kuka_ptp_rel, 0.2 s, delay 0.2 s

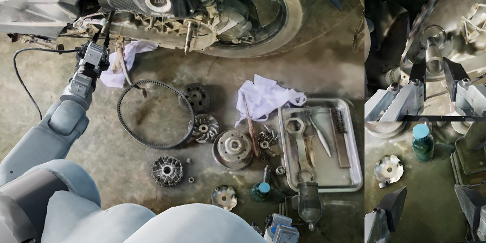R joints -18 45 -76 119 86 -12 57, 290 -52 176, 41 23 -88, 47 -88 -1, 60. L joints 97 -66 -53 -90 -17 -11 -12, 366 630 287, 84 51 -16, 44 -83 -33, 20. Camera 74 48 1208, 25 24 -94, 69 -73 0

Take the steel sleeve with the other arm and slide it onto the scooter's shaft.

R: GRIP(60.2)
L: PTP_REL {A1 -0.83, A2 0.36, A3 0.18, A4 0.76, A5 -0.06, A6 0.12, A7 0.15}
L: GRIP(0.0)
